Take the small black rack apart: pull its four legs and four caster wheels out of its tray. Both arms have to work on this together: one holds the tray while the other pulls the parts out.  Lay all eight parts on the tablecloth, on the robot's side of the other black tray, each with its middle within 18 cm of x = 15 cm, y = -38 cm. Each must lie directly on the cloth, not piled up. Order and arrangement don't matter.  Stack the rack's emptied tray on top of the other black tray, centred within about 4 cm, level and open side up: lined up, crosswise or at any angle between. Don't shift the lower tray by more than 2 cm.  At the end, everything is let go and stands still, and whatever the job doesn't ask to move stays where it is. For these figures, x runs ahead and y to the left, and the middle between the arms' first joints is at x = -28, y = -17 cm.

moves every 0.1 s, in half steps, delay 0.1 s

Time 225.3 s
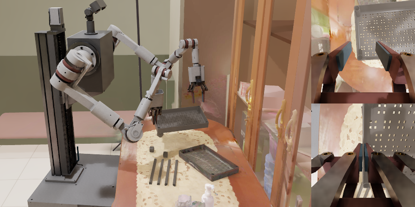C520 R499685684499595531598495520003e468669608 L558662704509598480401506487048e517631784

R526500403575516509497 L412492422475516486500
R530504398575518509497 L405502419475518486500e470558501
R527504409573516509497 L401506417475518486500e466558497
R524506417573518509497 L401504419475518488500
R517506434575516509497e408526529 L408504423475518488500
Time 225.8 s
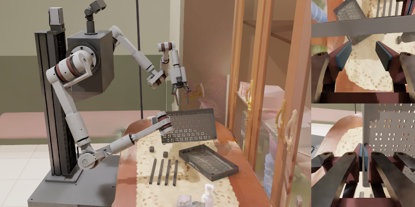C520 R507682661502550586600492502003e432683584 L535659683517588455402518499048e509646784

R515502446575514509497e441522550 L412504424475518486500
R514502460555512509498 L428504439477516488500
R509504471537508506498 L437504452477516488500e437568494
R505500485518504500498 L452506465483512492500e440560484
R502502498 L461506474490506499500
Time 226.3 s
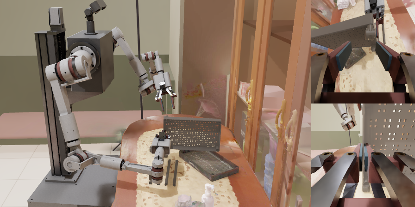C520 R510682650510501599599501490003e419687591 L516660666518573434405531508048e497661783

L482502486
L494502497
hold
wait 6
L503510490
L506522481
